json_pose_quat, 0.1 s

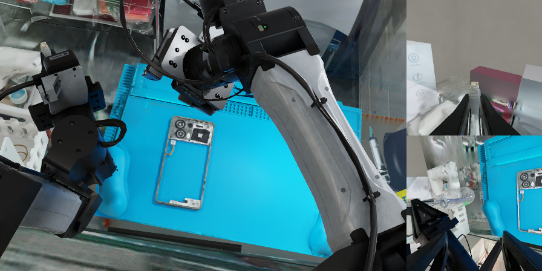R 414 47 221, 24 51 -83, -15 -82 -55, 59. L 442 224 188, 84 53 9, 53 -85 4, 12. Camera 0 3 852, 47 -2 -88, 12 -99 9
{"right": {"position": [0.414, 0.047, 0.221], "rotation": [0.279, -0.950, 0.104, -0.095], "gripper": 0.059}, "left": {"position": [0.442, 0.224, 0.188], "rotation": [0.189, -0.642, -0.201, -0.715], "gripper": 0.012}}

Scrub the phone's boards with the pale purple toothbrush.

{"right": {"gripper": 0.060}, "left": {"position": [0.442, 0.222, 0.187], "rotation": [0.186, -0.643, -0.197, -0.716], "gripper": 0.000}}
